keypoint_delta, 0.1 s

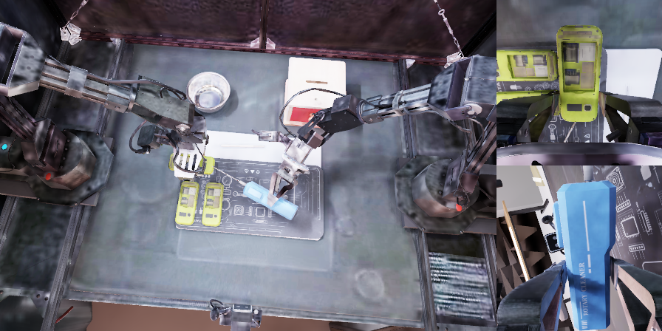R 71 784 224, -55 48 -69, 29 88 37, 35. L -105 794 320, 0 100 0, 10 0 99, 46. Camera 865, 2 93 37, 100 -2 0

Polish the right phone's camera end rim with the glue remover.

R502498510503531519482469493 L500500500495500455505500544
